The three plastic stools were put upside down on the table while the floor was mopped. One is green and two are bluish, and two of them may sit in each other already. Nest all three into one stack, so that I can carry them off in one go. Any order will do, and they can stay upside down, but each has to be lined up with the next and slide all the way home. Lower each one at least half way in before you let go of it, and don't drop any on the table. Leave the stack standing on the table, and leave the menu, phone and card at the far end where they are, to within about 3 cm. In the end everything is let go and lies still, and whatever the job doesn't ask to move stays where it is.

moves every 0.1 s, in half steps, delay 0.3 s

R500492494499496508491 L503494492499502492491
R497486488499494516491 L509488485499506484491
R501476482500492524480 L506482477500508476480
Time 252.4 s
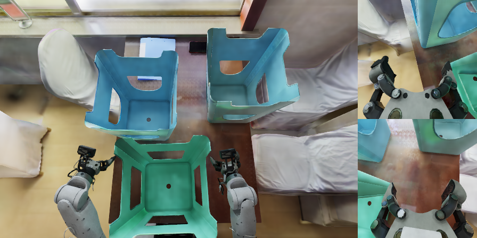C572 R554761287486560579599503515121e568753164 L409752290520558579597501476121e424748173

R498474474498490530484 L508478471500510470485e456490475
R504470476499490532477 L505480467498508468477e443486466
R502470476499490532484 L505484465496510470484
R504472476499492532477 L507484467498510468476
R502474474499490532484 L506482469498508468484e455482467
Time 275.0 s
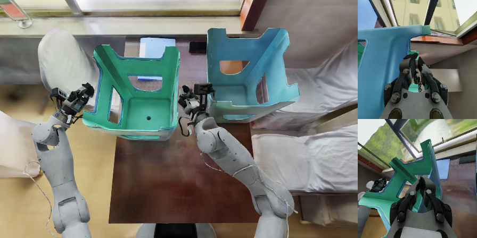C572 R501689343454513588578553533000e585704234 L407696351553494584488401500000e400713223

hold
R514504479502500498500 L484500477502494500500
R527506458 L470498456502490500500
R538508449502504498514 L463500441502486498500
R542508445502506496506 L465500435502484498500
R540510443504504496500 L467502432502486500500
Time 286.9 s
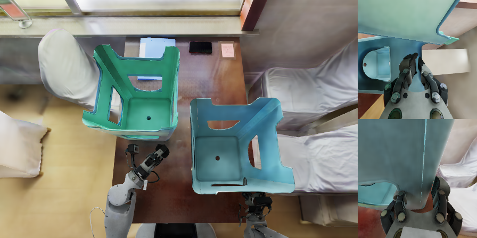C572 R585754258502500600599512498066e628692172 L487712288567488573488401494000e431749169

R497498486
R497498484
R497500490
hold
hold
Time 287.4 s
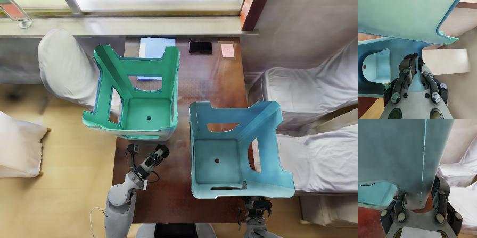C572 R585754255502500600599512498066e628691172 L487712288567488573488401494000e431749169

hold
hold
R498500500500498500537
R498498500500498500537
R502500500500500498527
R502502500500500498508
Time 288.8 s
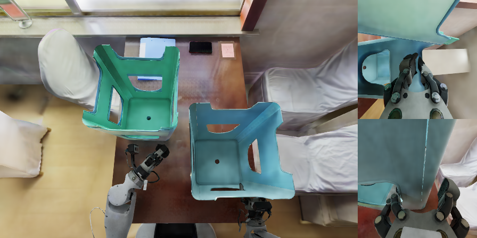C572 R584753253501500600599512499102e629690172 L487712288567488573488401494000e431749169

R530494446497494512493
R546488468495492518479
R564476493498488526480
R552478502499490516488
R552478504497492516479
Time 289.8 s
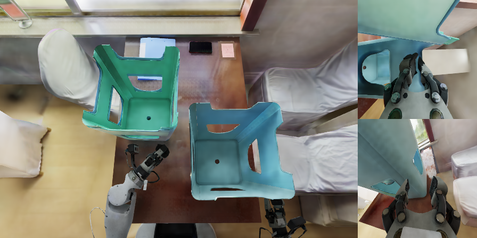C572 R603747238487502599589545511055e628668175 L487712288567488573488401494000e431749169

R538448553500488530488
R532446556500488532484
R530450556499486532489
R519468535501492516493
R515472535501498512488e502532398
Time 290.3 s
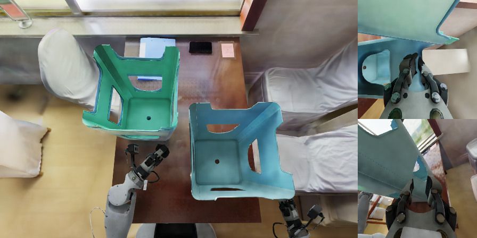C572 R611739247475501597570569517029e626661172 L487712288567488573488401494000e431749169

R512480521499494516489e499576332
R519452543504488532494e492616324
R511454541506488530500e491610364
R506440556507484542495e495610410 L504500500
R507428570506480550495e503592464 L510500499
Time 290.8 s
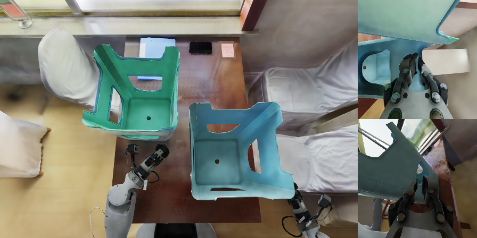C572 R616735254470503595561577517011e625662163 L487712288567488573488401494000e431749169

R494422581506478552492e511570507 L522500498
R483424586506478550500e515554535 L528500498
R483446560504484532500e510536529 L520498496
R478464548504488522500 L522498498
R478470552498490528500 L528498498
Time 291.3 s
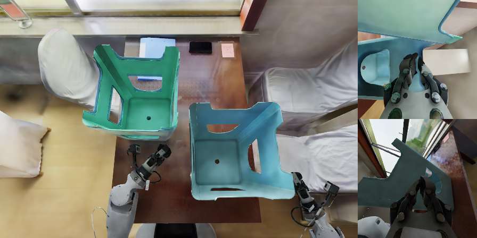C572 R618726265461494592534592520000e626676151 L489713288567488573488401494000e432749169

R477476544500490520500 L526498496
R479476538501490516500 L520498498
R483478537499492518500 L516498501
R481478538499492518500 L516498499500498500500
R484482529499494514500 L514500499
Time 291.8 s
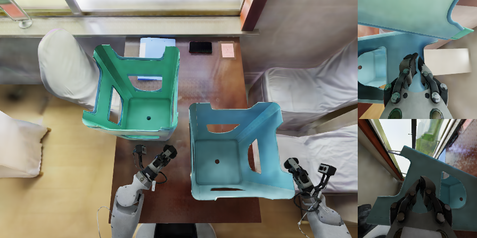C572 R613718277454484587509597522000e628682159 L495713288567488573488401495000e435749169

R490486521501496508500 L510500497
R493488517500496506500 L506500498
R493488517501496508500 L504502500
R493488515501498508500 L506502500
R493490515500498506500 L504502500
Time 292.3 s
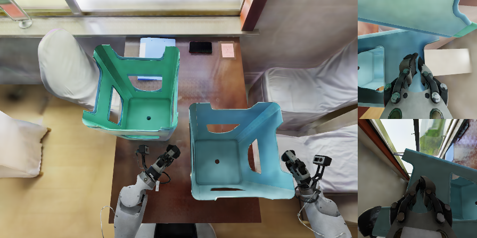C572 R610714284452480585496598521000e629684165 L498712288567488573488401494000e437749169

R493490513500498506500 L504500498
R493490515500496506500 L504500500
R495492512 L504500500
R497494508
R498494502
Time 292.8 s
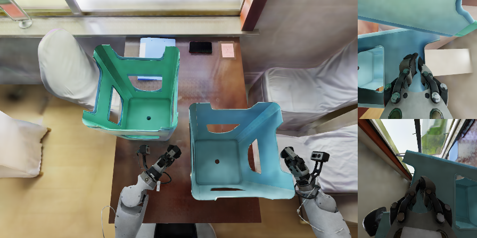C572 R609713287451477584490597520000e629685168 L499712288567488573488401494000e437749169

R500494502
R500494502
R500496502
hold
hold
R486498501 L512500499
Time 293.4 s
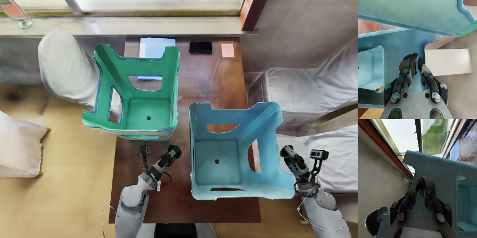C572 R608712288451477584489597520000e629685169 L499712288567488573488401494000e437749169

R470498500 L528500500
R456498497 L538498499
R456498497 L538496499
R468500497 L528496498
R478500498 L520496498
R484502497 L512498501
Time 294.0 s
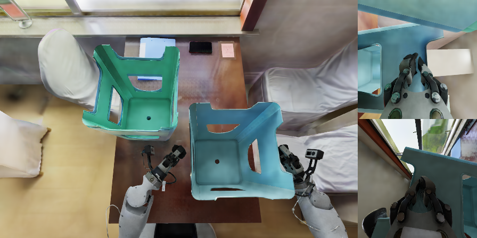C572 R602711289451477584489597520000e629685169 L504713288566488574488401495000e440749170

R484502495 L510498501
R482494495 L512490499
R480488496 L518482497504502500500
R476470496 L522464494508504497500
R474454498 L523448492510506497500
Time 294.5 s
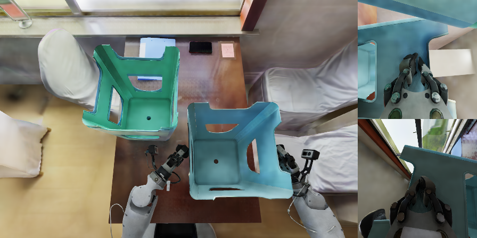C572 R599711289452477585489597520000e629685168 L508713288566488575488401495000e442749171

R469430494502494500500 L523424488512508497500
R465418493502492500500 L523410486514508499500
R465394487508492499500 L523386482520510498500
R465380485508492499500 L524374478520510498500
R463372483512492499500 L524368476518510499500
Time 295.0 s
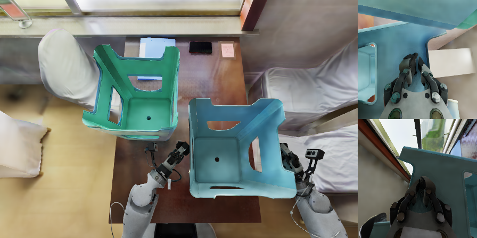C572 R600703289455479587489598518000e628684163 L508704290564485575490401490000e443749176

R463370485516492499500 L522370476518510499500
R459374489516492499500 L521370480516510499500
R457372493518492499500 L519372486512510497500
R456374499518492499500 L517370493512510497500
R454376504518492497500e506492532 L518372497512510499500e512448599
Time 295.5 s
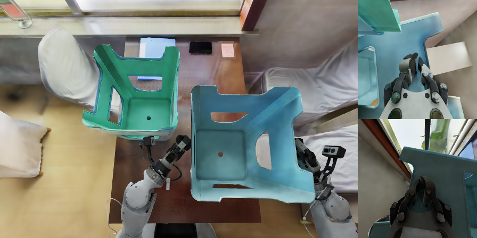C572 R600675288457474586489597524000e627683156 L508675290565477572490403478000e447746191

R452376508518490497500e507492542 L518374499512510499500e506438600
R453382512518490497500 L518376501512508501500
R449386516518492497500 L514378505510508499500
R449380516518492497500 L514376505510510499500
R445378518516490497500 L513380509508512501500e496410577
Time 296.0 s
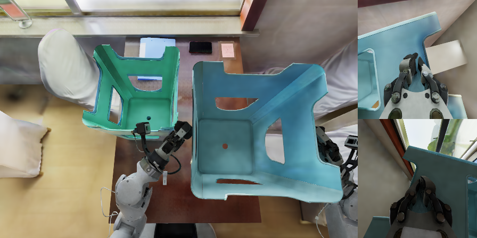C572 R599645291459463583490593536000e628683161 L507646294565472571490405471000e451733214

R443378520516490497500 L511382511508512501500e490404571
R435382521514490495500 L503384516506508502500
R432386523512492495500 L499388516504508500500
R422388526510492497500 L491390517504508500500
R414390527508490497500 L486394521502508500500e473400536
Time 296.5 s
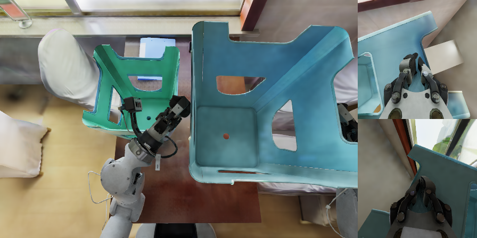C572 R597617298460455580491589546000e628682178 L504617302565468569489406467000e451712233

R398400530506490498500 L472404524502504500500e464406529
R386408531506490498500e452470606 L462410527504500500500
R382438527504488496500e453478590 L460436521502502498500
R385460521502486498500 L467458511502504498500
R389478523500490496500 L469472510502504500500
